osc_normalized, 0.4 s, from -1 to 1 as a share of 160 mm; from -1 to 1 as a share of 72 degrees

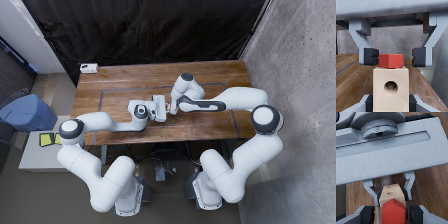R 483 -63 192, -5 27 -96, 98 -17 -10, 38. L 482 -46 143, 0 -97 -26, -100 -2 6, 29. Camera -108 5 1221, 46 -3 -89, -7 -100 0

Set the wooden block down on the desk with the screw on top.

[0.014, 0.009, 0.015, 0.011, 0.013, -0.021, 0.30, -0.007, -0.003, 0.002, 0.000, 0.000, 0.000, 0.52]
